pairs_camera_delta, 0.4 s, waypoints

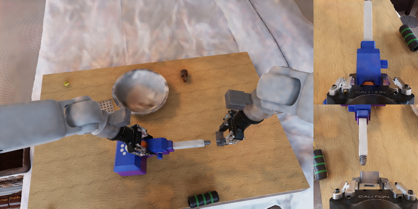R 203 109 801, -24 49 84, 6 -85 52, 38. L -9 150 857, 63 42 65, -2 85 -52, 42. Camera 977, 0 -53 -85

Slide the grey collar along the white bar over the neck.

R: position x=-6 y=+7 z=-8 rotation rx=-0.3 ry=-0.7 rz=-2.2 grip=-14 | L: position x=+0 y=+0 z=+0 rotation rx=+0.0 ry=+0.1 rz=+0.0 grip=-14
